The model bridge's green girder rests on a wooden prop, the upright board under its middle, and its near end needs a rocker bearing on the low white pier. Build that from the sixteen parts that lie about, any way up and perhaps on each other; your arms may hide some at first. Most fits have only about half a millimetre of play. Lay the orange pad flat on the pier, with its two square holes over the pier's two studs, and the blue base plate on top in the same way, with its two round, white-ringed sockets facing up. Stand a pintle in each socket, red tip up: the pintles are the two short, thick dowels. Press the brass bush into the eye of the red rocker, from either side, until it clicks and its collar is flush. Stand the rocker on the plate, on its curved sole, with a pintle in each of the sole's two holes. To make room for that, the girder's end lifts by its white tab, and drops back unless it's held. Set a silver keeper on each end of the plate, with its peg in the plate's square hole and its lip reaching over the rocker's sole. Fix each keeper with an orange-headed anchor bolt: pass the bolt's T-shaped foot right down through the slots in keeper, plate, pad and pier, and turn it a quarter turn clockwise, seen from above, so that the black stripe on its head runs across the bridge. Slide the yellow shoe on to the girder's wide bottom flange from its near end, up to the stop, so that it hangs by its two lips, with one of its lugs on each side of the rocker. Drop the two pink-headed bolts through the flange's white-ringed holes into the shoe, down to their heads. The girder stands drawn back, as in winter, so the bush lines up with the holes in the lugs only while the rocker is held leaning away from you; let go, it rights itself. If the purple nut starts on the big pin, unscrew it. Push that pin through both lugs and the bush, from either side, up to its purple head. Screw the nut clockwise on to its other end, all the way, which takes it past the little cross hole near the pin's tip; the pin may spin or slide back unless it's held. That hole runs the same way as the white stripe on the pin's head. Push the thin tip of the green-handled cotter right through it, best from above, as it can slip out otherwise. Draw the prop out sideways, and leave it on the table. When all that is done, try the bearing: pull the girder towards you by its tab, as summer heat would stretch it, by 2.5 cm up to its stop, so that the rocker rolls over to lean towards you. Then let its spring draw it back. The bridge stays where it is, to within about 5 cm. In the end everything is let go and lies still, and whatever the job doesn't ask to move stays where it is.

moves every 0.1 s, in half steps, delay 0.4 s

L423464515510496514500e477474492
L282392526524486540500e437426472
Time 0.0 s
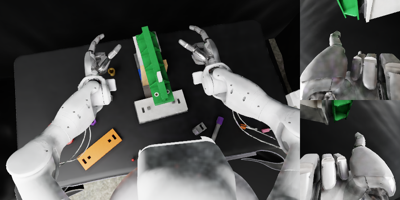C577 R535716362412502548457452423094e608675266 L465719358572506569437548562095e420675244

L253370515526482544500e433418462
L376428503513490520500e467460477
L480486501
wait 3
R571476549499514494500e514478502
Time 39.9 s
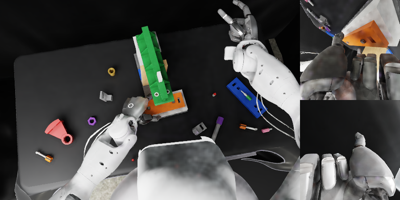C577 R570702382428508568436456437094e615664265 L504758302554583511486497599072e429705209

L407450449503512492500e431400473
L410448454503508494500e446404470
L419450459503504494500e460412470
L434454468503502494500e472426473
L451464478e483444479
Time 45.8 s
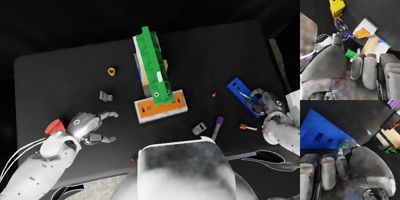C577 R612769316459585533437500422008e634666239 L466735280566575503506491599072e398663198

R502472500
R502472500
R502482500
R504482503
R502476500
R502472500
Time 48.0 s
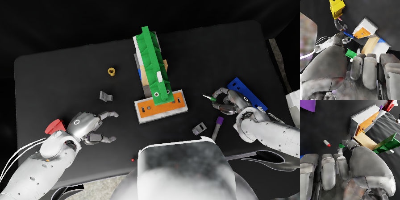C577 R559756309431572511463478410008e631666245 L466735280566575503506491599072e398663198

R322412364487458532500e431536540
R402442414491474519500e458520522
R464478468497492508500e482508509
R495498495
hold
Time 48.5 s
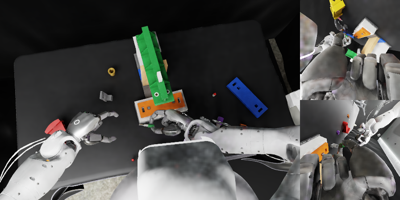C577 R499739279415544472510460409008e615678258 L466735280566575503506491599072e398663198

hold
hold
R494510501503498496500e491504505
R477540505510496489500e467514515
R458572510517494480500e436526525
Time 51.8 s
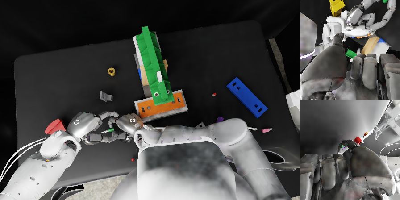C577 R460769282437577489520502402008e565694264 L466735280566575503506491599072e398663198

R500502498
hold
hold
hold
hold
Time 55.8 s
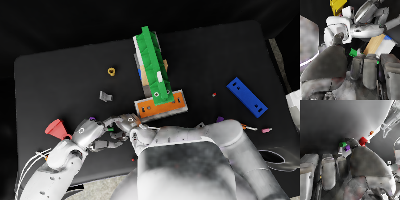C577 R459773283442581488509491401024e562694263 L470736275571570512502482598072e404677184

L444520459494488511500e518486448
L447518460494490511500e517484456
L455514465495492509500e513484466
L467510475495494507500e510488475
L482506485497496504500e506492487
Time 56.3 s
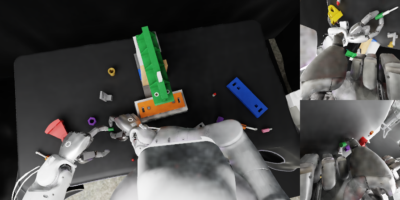C577 R459773283442581488509491401024e562694263 L456741267562576519491483598072e410677169

L493504493e503496494
hold
hold
hold
hold
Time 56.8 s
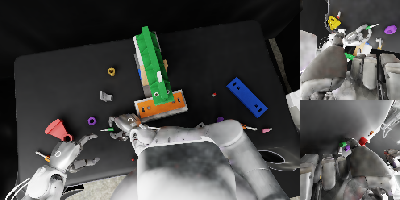C577 R459773283442581488509491401024e562694264 L447743261556580520486485598072e412673161

R502488500
R504476503
R505472505
R505474505
R505474505
R505472505
R505480505
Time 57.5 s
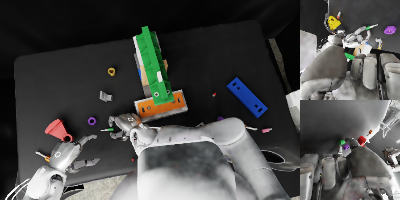C577 R460769283442581488509491401024e563693265 L446743261556580520486485598072e412673161

R505480505
R505476505
R505474507
R505472505
R505472505
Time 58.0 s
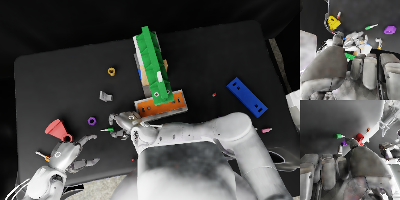C577 R461763283442581488509491401024e567689268 L446743261556580520486485598072e412673161

R507474505
R503478505
R499490504
hold
hold
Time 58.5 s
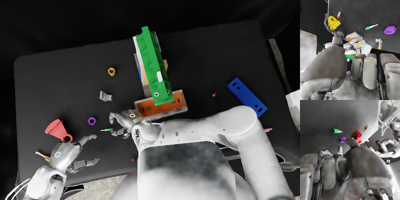C577 R462756284442581487509491401024e568684272 L446743261556580520486485598072e412673161

hold
R498458538507502509500e515484508
R501346630525510536500e550442528
R519208711549514564500e590398536
R520300637534510540500e561432521
R540264611540508541500e563426510
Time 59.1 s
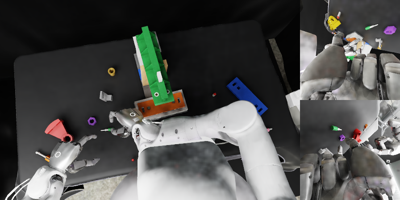C577 R462752286441580489509492401024e569677276 L446743261556580520486485598072e412673161

R529316575531504533500e550444506
R548290568539506534500e553440498
R548290546539502534500e552442494
R530392527522502515500e527468496
R506484503
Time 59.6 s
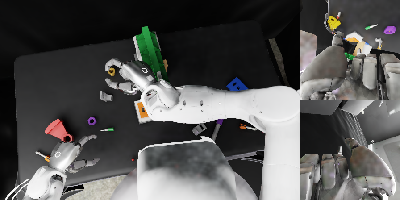C577 R467694322414548516497527404024e584659281 L446743261556580520486485598072e412673161

hold
hold
hold
hold
R522528517494506497500e511504496
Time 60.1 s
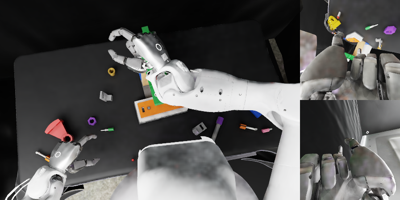C577 R474664330408528526489545411024e594651280 L446743261556580520486485598072e412673161

R587602556482522485500e539510486
R679692590466540471500e574516469
R772760588451556460500e599518448
R678660543469534475500e562510465
R715666508465538475500e565508455
R666628499473530480500e548506465
R734660463463544474500e560508448
R675618466475532480500e544504460
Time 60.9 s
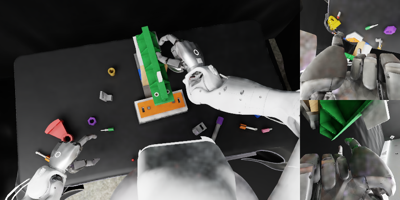C577 R513704345427555539470525408024e608654273 L446743261556580520486485598072e412673161

R728632425467540477500e553502445
R800660365454554471500e566498423
R691596404470536481500e542498448
R628554418480524487500e526496463
R620550417480522487500e523496465
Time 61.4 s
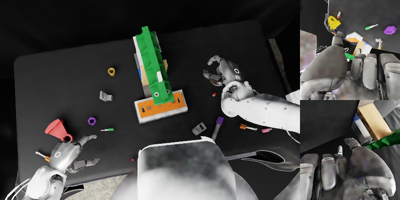C577 R567743339455580539444509418024e621655262 L446743261556580520486485598072e412673161

R563524455491512495500e513498480
R509502493
hold
hold
hold
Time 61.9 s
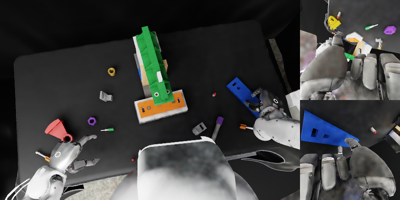C577 R612765314479594527423501436024e631655250 L446743261556580520486485598072e412673161

R500500500500500500540
R500500500500500500540
R500500500500500500529
R500500500500500500515
R500500500500500500506
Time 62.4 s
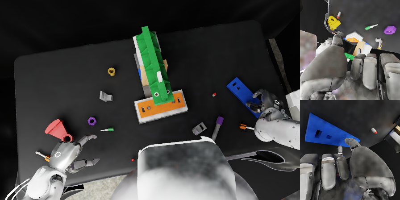C577 R613765314479594527423501436035e632654249 L446743261556580520486485598072e412673161

hold
hold
hold
R502512500
R504522499
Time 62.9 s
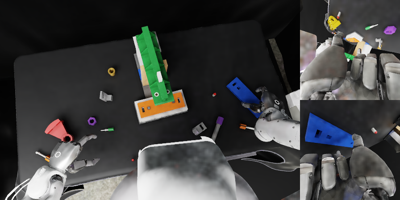C577 R613765314479594527423501436075e631655249 L446743261556580520486485598072e412673161

R503524496
R502522498
R502520498
R500512498
R500508498
R500510498
R500508498498498500474
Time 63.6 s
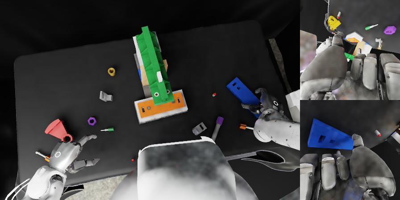C577 R614770314479594527423501436075e630658251 L446743261556580520486485598072e412673161

R498502500498498500474
R498500502500500500493e503504492
R500500500500500500495e503504492
R503502496500500500495
R500500500500500500495
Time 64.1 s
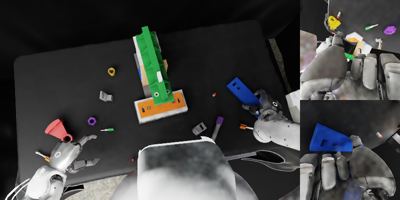C577 R614772313479594526423500436060e629659251 L446743261556580520486485598072e412673161

R500488500500500500505
R500478500
R502472502
R502472502
R502472500
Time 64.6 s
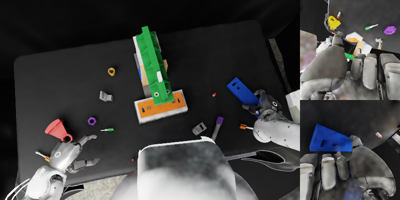C577 R614772313479594526423500436059e630659250 L446743261556580520486485598072e412673161

R502482500
R504492503
R502498500
hold
hold
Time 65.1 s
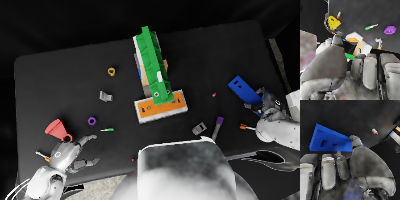C577 R614765313479594526423500436059e632655248 L446743261556580520486485598072e412673161

R490498500502496502500e500502498
R459488506507484507500e503504492
R420474510516470513500e506508487
R388458507524458516500e509510481
R365440498530446519500e510508477
R354418486535438520500e512506474
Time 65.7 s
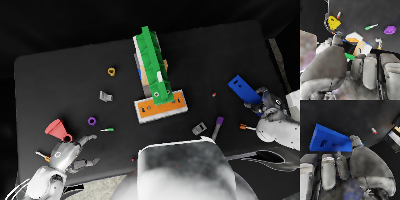C577 R612764314476593527425500433059e633655247 L446743261556580520486485598072e412673161

R352398474541434520500e513504470
R359388454546432517500e513504468
R372386436547432513500e513500468
R391392421547432509500e512496472
R414404414546436505500e510494473
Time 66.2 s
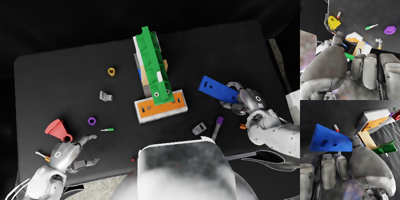C577 R577746314446578532465514407059e635657241 L446743261556580520486485598072e412673161

R434422415542446502500e510494477
R453444422535454499500e507494481
R471462439527466498500e504494486
R485480463514482498500e503496492
R496492489504494501500e501498496
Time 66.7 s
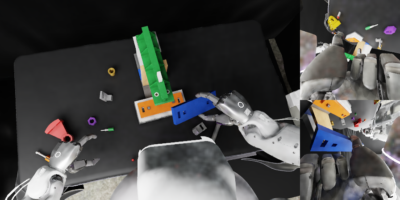C577 R546717295422559520521554419059e638656234 L446743261556580520486485598072e412673161

hold
hold
hold
hold
R497500495504496499500e500504502
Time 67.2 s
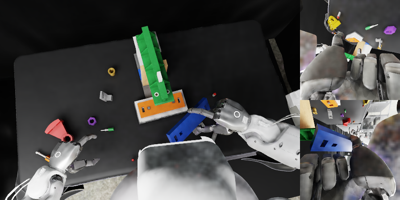C577 R540710284419557512537566435059e639655231 L446743261556580520486485598072e412673161

R486502488515488496500e497512504
R474504482525478494500e493524507
R469508477533472493500e491534507
R471514475538472492500e490540502
R477518478538476492500e490540497
R484522485534482491500e491538493
R491520493526488492500e493530491
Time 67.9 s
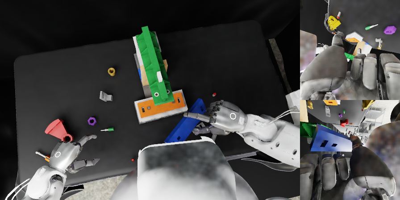C577 R536710282420558511546574451059e638659232 L446743261556580520486485598072e412673161

R497516495515492494500e495518493
R498506498e498508498
hold
hold
hold
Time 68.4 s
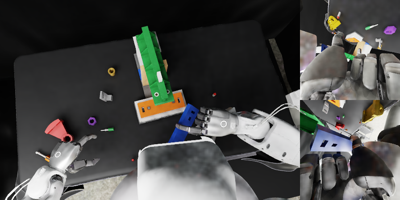C577 R532714278422561515559579484059e636667231 L446743261556580520486485598072e412673161

hold
L502498500e500500502
L507498505499498496500e499502504
L513498510496494489500e499508506
L518496515494492483500e501512508
L525494520491488478500e500516512
L531494523490486474500e500518514
L537494526489488468500e501522518
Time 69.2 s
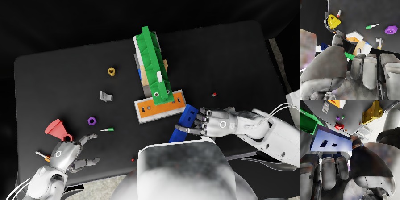C577 R532715278422561515559579486059e636668231 L448743261558579521484486598072e412674162

L540492528485488465500e501524520
L544490529483486463500e501524522
L550492528480488461500e502524527
L555490526476490458500e501526531
L561488525474492456500e501526533
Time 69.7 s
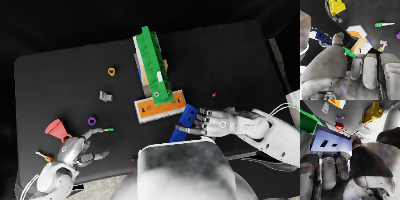C577 R532715278422561515559579486059e636668231 L456742267574564521471502596072e413679166

L565488524470496455500e501526536
L566486520468498457500e500524538
L568484516468500457500e500520540
L571484513466504456500e499520544
L572482507464508458500e499518546
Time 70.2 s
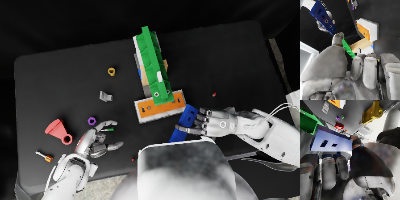C577 R532715278422561515559579486059e636668231 L471739274592534518469536588072e413685174

L570480503464510460500e499514548
L569478498464514460500e499512548
L566476494463516462500e499508548
L560474491463516466500e499504548
L554474490464518468500e499502546
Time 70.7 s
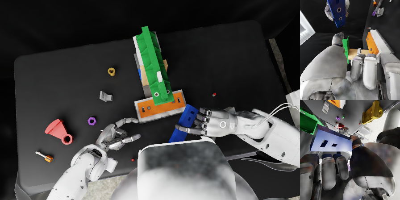C577 R532715278422561515559579486059e636668231 L491735277599498510494572569072e413691185

L548474487466518471500e499500546
L543474486467518475500e497496544
L537476485469518477500e498494542
L530476486471516479500e498492540
L524478487474514482500e499490536
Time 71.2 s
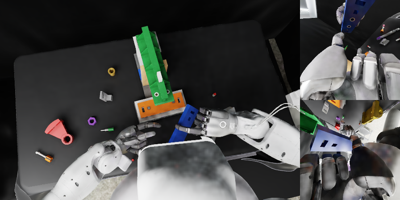C577 R532715278422561515559579486059e636668231 L507729274594466502530588538072e413692198

L520480489476512484500e499490532
L516484490478512487500e500492528
L511486492482510487500e500492524
L507488493485508490500e499492522
L505490495489508492500e500492516
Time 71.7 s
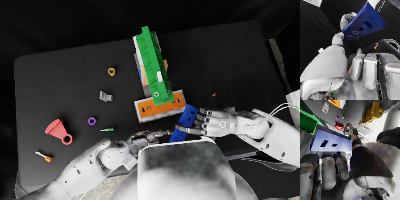C577 R532715278422561515559579486059e636668231 L516723270586448501551586506072e412691209

L504492499491504495500e500496512
L502494498494502497500e499496506
Le500498502
hold
hold
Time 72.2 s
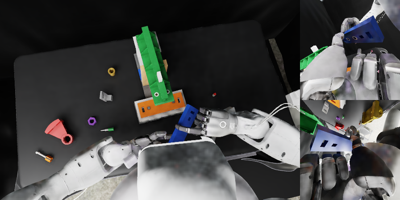C577 R532715278422561515559579486059e636668231 L518720268580441503559580489072e412689214

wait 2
L510494500
L520488499
L522486501
L522486501
L524484502
L514490500
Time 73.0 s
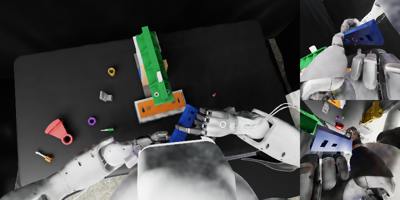C577 R532715278422561515560579486059e636668231 L520719268580440504560579487072e412689215

L504498501500500500477
L500500502500500500477
L500500500500500500493
L500500500502500500495
L500502500502500502495
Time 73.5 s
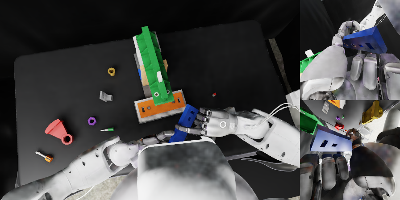C577 R532715278422561515560579486059e636668231 L525716268580440504560579487072e413690217

L500502500500500502495
L500502500500500500505
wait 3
R500500500500500500522
R500500500500500500522
R500502500500500500510
hold
hold
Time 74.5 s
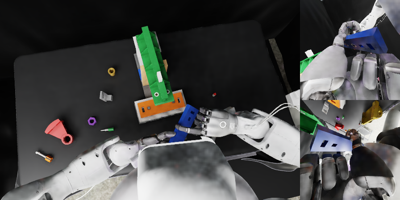C577 R532715278422561515560579486062e636668231 L525716268580440503560579487059e413690217

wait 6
R515488496e509480495
R542468492e520446487
R546466493e521442483
R525484498e509472491
R506496501
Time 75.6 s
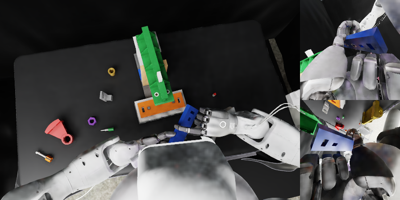C577 R532714278422561515559579486075e636668230 L525716268580440503560579487059e413690217

hold
hold
hold
R516498557496518497500e499500506
R553490660489550494500e496500516
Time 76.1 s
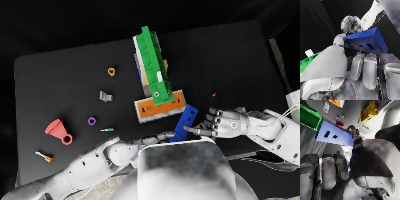C577 R539709277422561515559579486075e639660229 L525716268580440503560579487059e413690217

R565482674488554496500e496500516
R532486582496526499500e499500508
R504496513
hold
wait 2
R499510504496502497500e500504502
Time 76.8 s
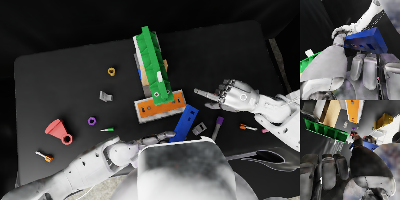C577 R548707303431564533554576464075e638660231 L525716268580440503560579487059e413690217

R498532512483508491500e495512505
R497552518472514486500e492522511
R495562517468516485500e490526513
R496560512470514485500e488526512
R497538508479508489500e493516509
R498514502492504497500e497506504
hold
